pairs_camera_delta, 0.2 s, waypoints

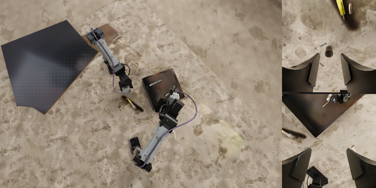R 169 105 824, 15 -26 95, 95 31 -6, 87. L -128 -60 1060, 15 62 77, -94 32 -8, 51. Camera 1070, 0 -21 -98

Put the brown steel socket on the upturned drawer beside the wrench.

R: position x=+0 y=+0 z=+0 grip=+1 | L: position x=+4 y=+9 z=+20 rotation rx=-0.4 ry=+0.4 rz=-0.2 grip=+1
